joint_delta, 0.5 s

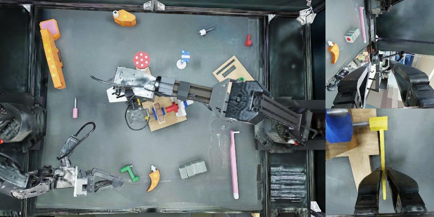R joints -13 51 -41 6 89 -119, 98 56 29, -14 -14 -98, -28 95 -10, 4. L joints -40 -16 50 -74 -41 -37, -148 89 227, 0 -96 -28, 5 -28 96, 36. Camera 10 10 846, 5 -6 -100, 1 -100 6

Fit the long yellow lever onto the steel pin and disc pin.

R505519466505514509496 L500500500500500500501
